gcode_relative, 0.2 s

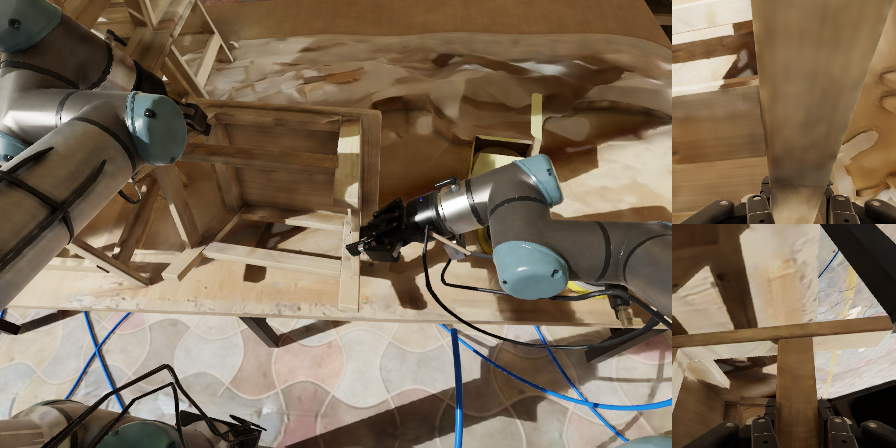R 400 102 163, -16 84 -51, -96 -1 29, 35. L 523 420 286, 42 -11 -90, 15 99 -5, 38. Camera 77 -3 761, 50 21 -84, 22 -97 -11

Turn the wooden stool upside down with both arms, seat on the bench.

T1 G91 G1 X-2.2 Y2.2 Z9.8 A0.0 B5.6 C-0.4 S0.0
T2 G91 G1 X8.5 Y2.2 Z-4.0 A-0.2 B5.4 C0.0 S0.0
